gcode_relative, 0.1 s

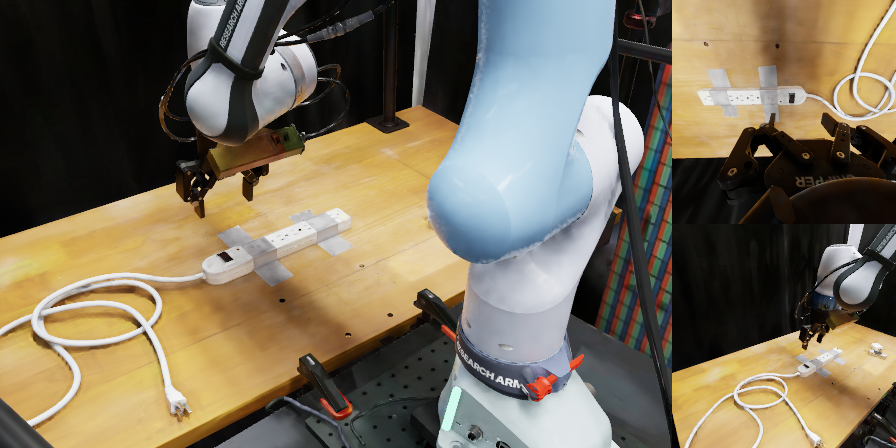R 498 92 143, 17 -1 -99, 1 100 -1, 80. Camera -348 492 726, 67 -49 -56, -59 -81 0

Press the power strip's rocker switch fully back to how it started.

G91 G1 X0.0 Y0.0 Z0.0 A0.0 B0.0 C0.0 S80.2
